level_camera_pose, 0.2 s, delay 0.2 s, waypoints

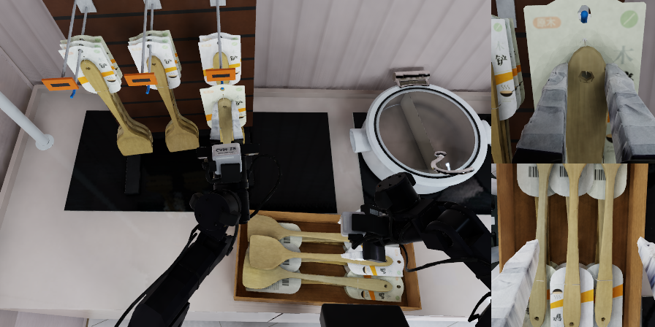R 211 791 188, -56 82 7, 7 -4 100, 71. L -37 549 358, -8 -39 92, 100 0 9, 25. Camera 1042, 0 91 42, 100 0 0
R553698297444582507507496600071 L491637340492461592600500509025

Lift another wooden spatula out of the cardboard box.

R546715297460591505506498600053 L491638341492462592600500508000
